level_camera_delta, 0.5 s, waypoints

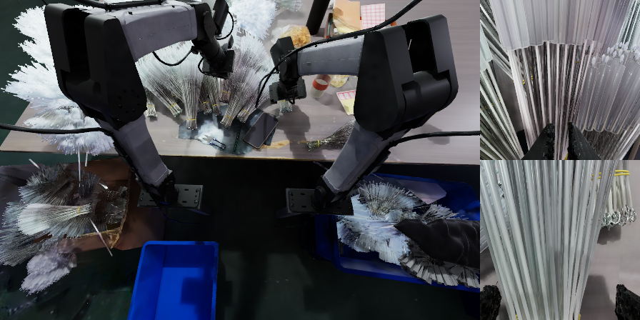R 176 504 476, 21 89 41, 97 -24 2, 78. L -54 427 508, 24 91 35, 96 -17 -21, 12. Camera 553, -2 92 38, 100 2 0

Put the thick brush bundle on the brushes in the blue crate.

R497513510501498502501 L499512503501500500499
